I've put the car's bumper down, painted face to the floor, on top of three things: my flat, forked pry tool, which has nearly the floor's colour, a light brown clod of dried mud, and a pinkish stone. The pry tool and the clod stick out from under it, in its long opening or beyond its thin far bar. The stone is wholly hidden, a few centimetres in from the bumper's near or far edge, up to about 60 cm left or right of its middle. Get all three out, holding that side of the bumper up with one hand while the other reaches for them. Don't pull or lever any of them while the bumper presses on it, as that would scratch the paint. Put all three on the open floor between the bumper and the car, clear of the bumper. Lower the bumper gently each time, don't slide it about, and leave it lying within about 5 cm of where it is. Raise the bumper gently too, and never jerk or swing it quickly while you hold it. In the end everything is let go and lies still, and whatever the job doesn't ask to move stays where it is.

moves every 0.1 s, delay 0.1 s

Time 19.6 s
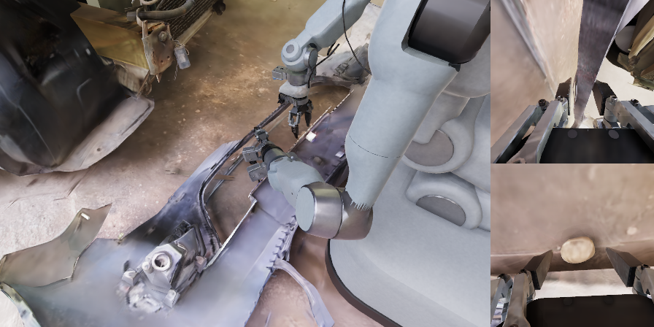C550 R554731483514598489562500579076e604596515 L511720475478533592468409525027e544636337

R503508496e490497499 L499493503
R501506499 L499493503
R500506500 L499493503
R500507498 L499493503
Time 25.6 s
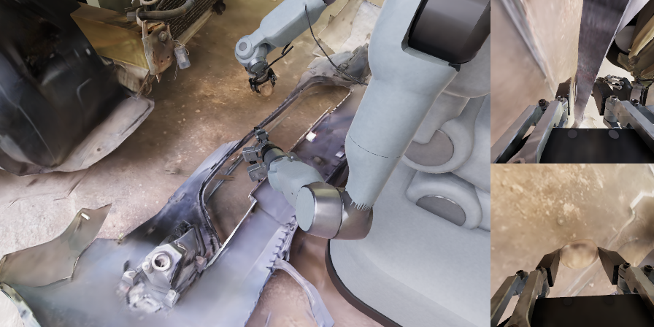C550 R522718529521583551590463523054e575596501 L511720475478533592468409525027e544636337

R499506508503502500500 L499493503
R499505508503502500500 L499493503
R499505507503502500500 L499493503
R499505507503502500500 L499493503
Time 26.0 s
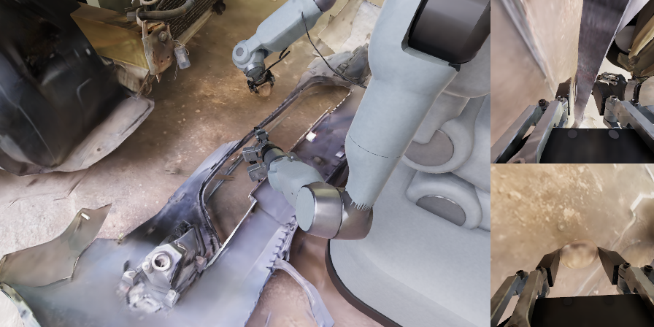C550 R521721532522581554591462519054e572598497 L511720475478533592468409525027e544636337

R500503507 L499493503
R501501505 L499493503
R501500503 L499493503
L499493503
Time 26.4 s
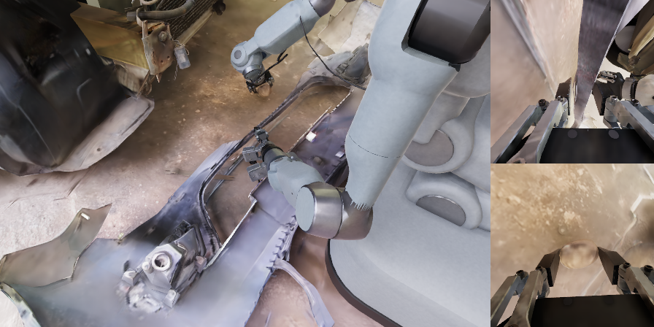C550 R521721533523580555591462517054e571600495 L511720475478533592468409525027e544636337

L499493503
L499493503
L499493503
L499493503
L499493503
R494503501494499505500 L499493503
R488505503488498510500 L499493503
R488502509487499512500 L499494503502500500490
R485500507487498512500 L498495504
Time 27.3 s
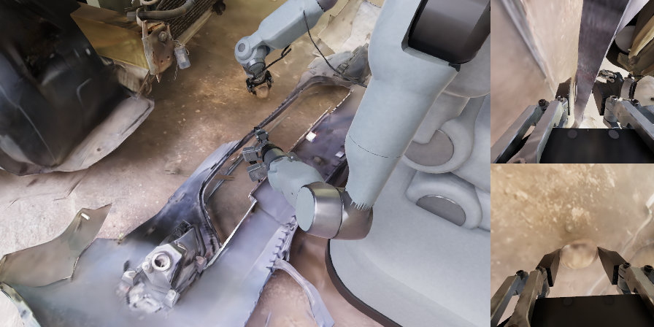C550 R518724534515587547593472522054e575598500 L511720475478533592468409525027e544636337

R484502502486497511500 L498497504501499499490
R485502504485498512500 L498498504500499499490
R487502507486499512500e522501512 L498499504500500498490
R490501509487499511500e521504508 L498500504500500498490
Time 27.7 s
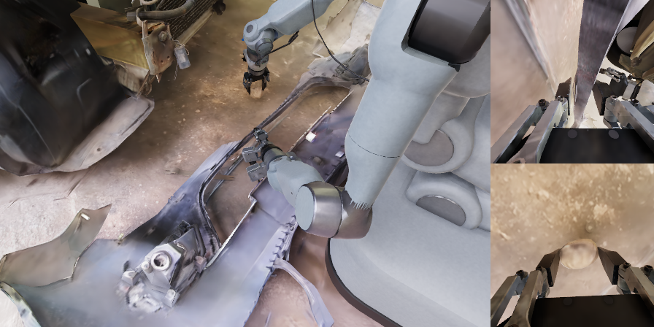C550 R511725535497596527595494530054e583596507 L511721475478535591466410526027e544636338

R491505505486499511500 L497502504500500497490
R492506506487499510500 L497503505499500497490e493499505
R496511509494501505500 L497503505499500498490e492499505
R499515509 L498501504500500498490
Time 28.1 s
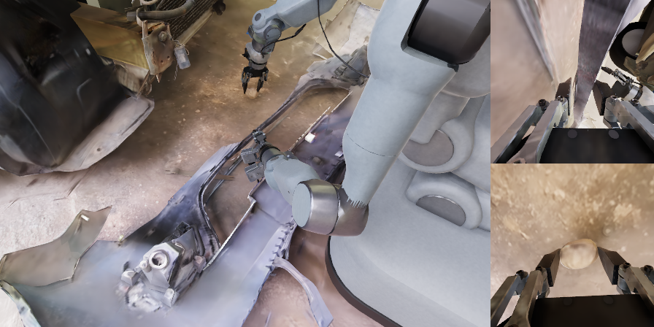C550 R507727536483598509594513532054e588597508 L510724476480538590462412529027e542636339

R497512500 L498499504
R500504501 L498500504500500499490
R503500505 L498502504500500498490
R502500503 L498503504499500497490
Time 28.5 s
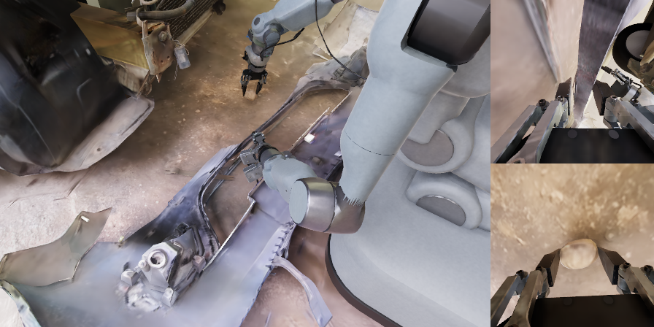C550 R506731537482598509594514531054e585600505 L510726476481541589460414531027e541636341

R501500502 L498503504
L499499504
L499499504500499499490
L498500504500500498490e493499503
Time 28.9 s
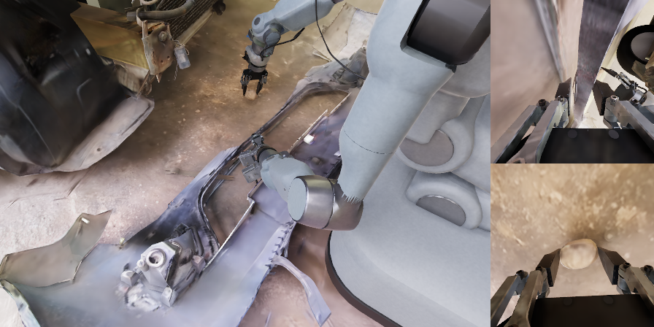C550 R506731537482598509594514531054e585600505 L510729476482544588458416533027e541636342

L499500505500500497490e492499504
L499499505
L499498505
L499497505501500499490
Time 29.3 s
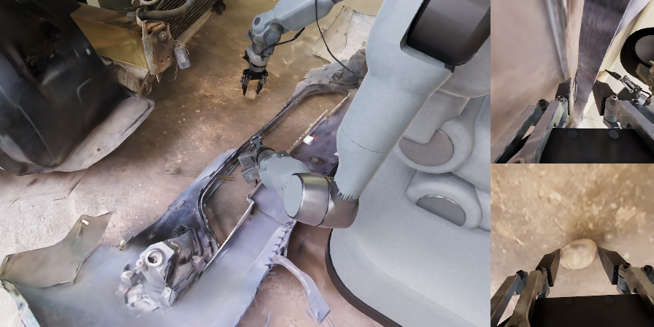C550 R507731537483598509594514531054e585600505 L510732476483546587455418535027e539636343

L499495504
L499494505
L499492505
L499492505
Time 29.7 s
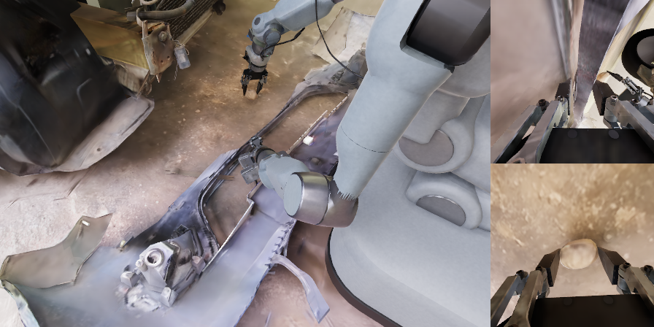C550 R507731537483598509594514531054e585600505 L510733476484547587454419536027e539636344

L499492505
L499492505
L499492505
L499492505
R500502500 L499492505
R500504500 L499493505
R500506498 L499493505
R500507495 L499492505
R500507496 L499492505
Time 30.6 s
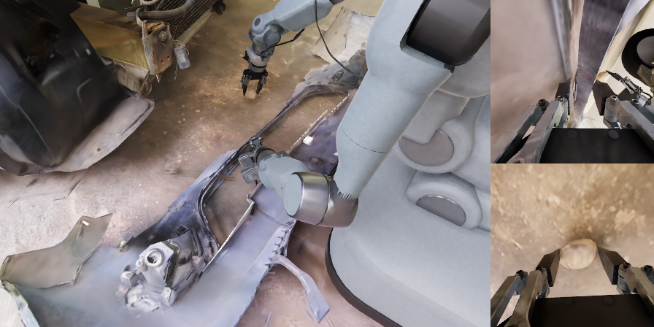C550 R507732538482598510594514531054e584601504 L510733476484547587454419536027e539636344

R500507497 L499493505
R500507497 L499492505
R500500500 L499492505
R500500500 L499492505
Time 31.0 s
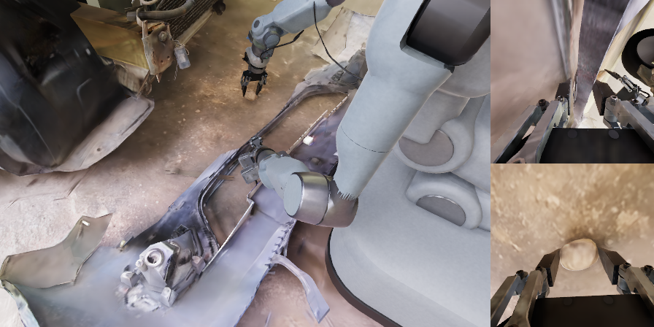C550 R506733539482598510594514531054e582602502 L510733476484547587454419536027e539636344

L499492505
L499492505
L499493505
R499499499501500500520 L499494505
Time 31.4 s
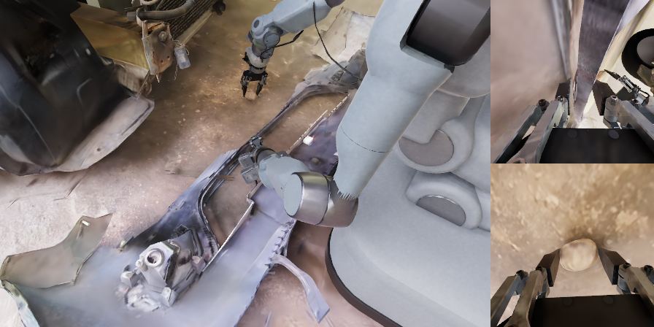C550 R506733539483598509594514531054e582602502 L510733476484547587454419536027e539636344

R499498499501500501520 L499495505501500499490
R500498498500500500516 L499497505
R500498500500500500505 L499497506501500499490
R498499499 L499497506501500499490
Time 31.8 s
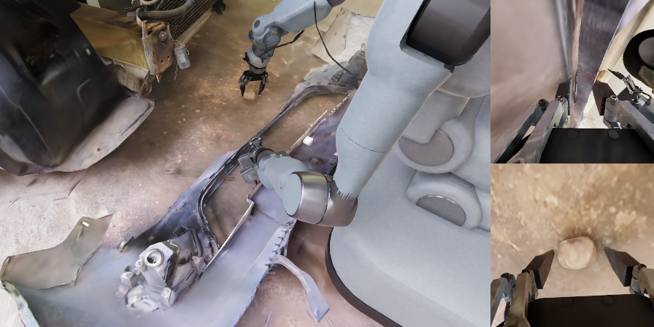C550 R507733539483598510594514531072e583601503 L510734475484548586453419536027e539636344

R498499499 L500497506501500498490
L500497506501501498490
L500498506500501498490e493498504
L500499506
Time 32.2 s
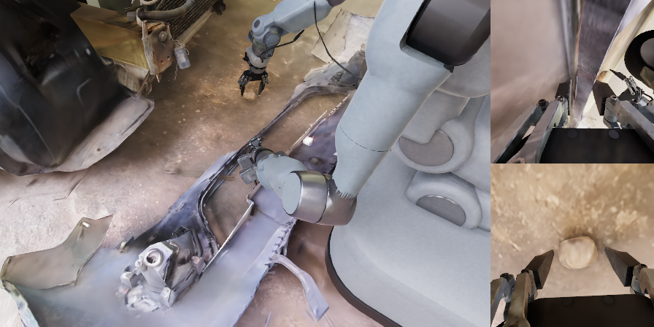C550 R506733538482598510594514531073e583601503 L510734475486549586452421537027e538636345

R500500500 L500500500
hold
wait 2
R501496499 L501501500500500500517
R501491499 L501502500500500500517
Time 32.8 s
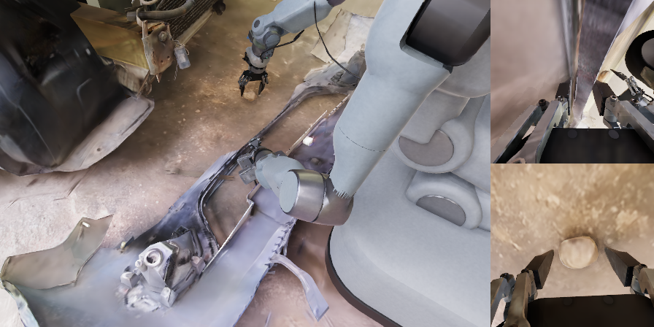C550 R507733538482598510594514531073e584601503 L510734475487549586451421537027e537636345

R500489499 L501503500500500500515
R499489497 L504506498499500499505
R500489496 L507507496
R501489497 L507506495
